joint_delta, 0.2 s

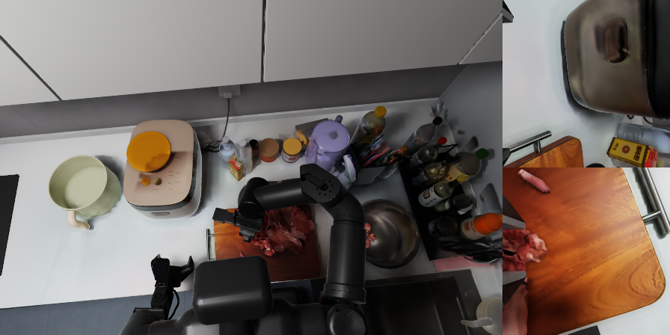R joints 90 -164 -59 -99 -113 55 -26, 316 -48 79, 0 0 -100, 93 -36 0, 43. L joints 58 9 3 -142 4 27 -3, 256 229 110, 81 -12 -57, -15 -99 -1, 107. Camera 65 -45 1342, 38 -3 -93, -10 -99 -1

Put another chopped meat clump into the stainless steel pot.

R524499478514509518491499
